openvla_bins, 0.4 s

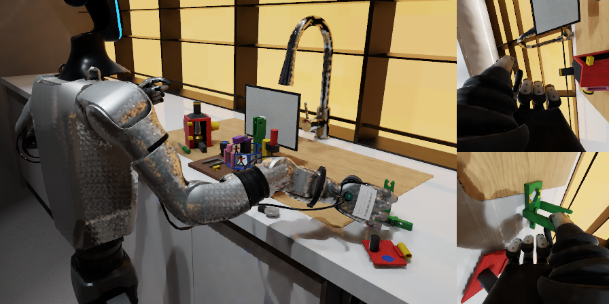R 284 90 725, 61 7 79, -74 -30 60, 17, tips -5 -80 141, -4 -112 141, 3 -82 91, 19 -84 92, 32 -91 85. L -166 -183 1048, 92 -27 -27, 9 -52 85, 17, tips -2 87 136, -1 119 138, 6 89 85, 19 95 84, 32 100 78. Camera 378, 0 -94 -33

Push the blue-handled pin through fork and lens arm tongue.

129 128 128 128 129 127 0 128 128 128 128 128 128 128 128 128 128 128 128 128 128 128 128 128 128 128 128 128 63 128 128 128 128 128 128 128 128 128 128 128 128 128 128 128
